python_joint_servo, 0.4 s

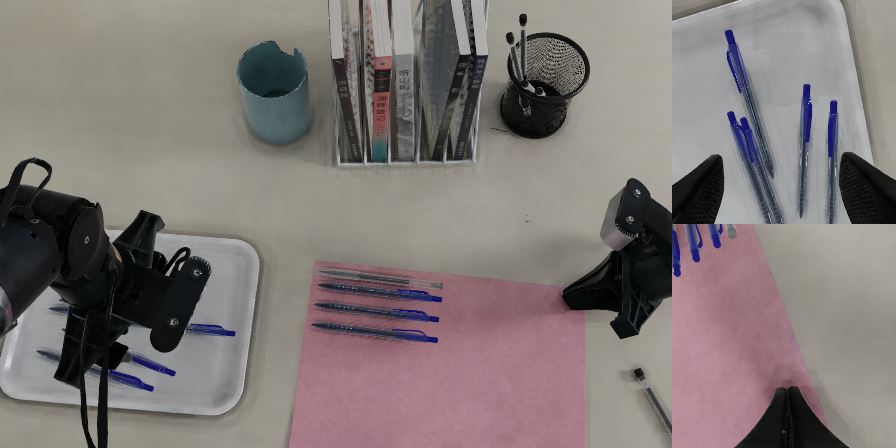R joints -18 119 -54 49 62 -110, 288 -242 15, -5 69 -72, 80 -40 -44, 0. L joints -19 87 -48 -4 55 96, 233 208 98, 0 -4 -100, -93 36 -2, 63. Camera 3 -4 853, 40 2 -92, 1 -100 -2
right.servo_j([-0.318, 2.077, -0.936, 0.853, 1.075, -1.917])
right.gripper.move(0.000)
left.servo_j([-0.331, 1.514, -0.846, -0.076, 0.958, 1.676])
left.gripper.move(0.063)

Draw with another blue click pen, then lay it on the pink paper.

right.servo_j([-0.316, 2.086, -0.936, 0.847, 1.058, -1.915])
left.servo_j([-0.259, 1.466, -0.833, -0.036, 1.009, 1.747])
